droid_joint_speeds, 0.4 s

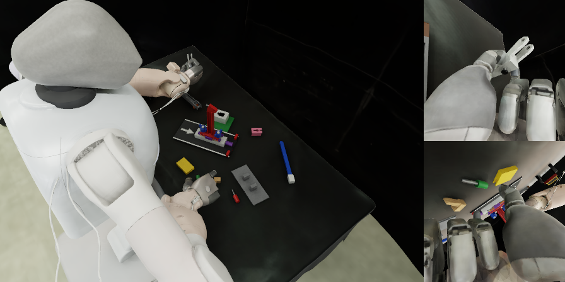R joints 24 -80 5 130 -107 -43 -37, 253 -155 54, 22 57 -79, -91 40 3, 58, tips -54 -63 201, -50 -133 201, -22 -78 97, -3 -80 91, 16 -85 80. L joints 38 -34 40 72 127 36 3, 578 369 97, 46 89 -1, 89 -46 2, 19, tips -41 82 194, -41 112 195, -25 78 97, -3 80 93, 15 86 83. Camera -18 -594 950, 36 49 -79, 80 -61 -1

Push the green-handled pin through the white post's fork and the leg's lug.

[0.00, 0.24, -0.01, -0.16, -0.08, 0.02, -0.09, 0.69, 0.020, -0.037, -0.007, 0.017, 0.044, -0.008, 0.000, 0.000, 0.000, 0.000, 0.000, 0.000, 0.000, 0.000, 0.000, 0.00, 0.00, 0.00, 0.00, 0.00, 0.00, 0.00, 0.98, 0.000, 0.000, 0.000, 0.000, 0.000, 0.000, 0.000, 0.000, 0.000, 0.000, 0.000, 0.000, 0.000, 0.000, 0.000]
